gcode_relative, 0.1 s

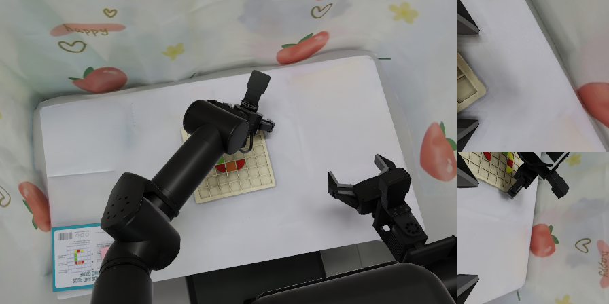R 264 -235 171, 83 10 -55, 13 -99 2, 107. L 464 -55 1, 33 -23 -91, -57 -82 0, 107. Camera 218 62 961, 16 -4 -99, -21 -98 0

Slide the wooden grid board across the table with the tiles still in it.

T2 G91 G1 X0.1 Y0.1 Z-1.9
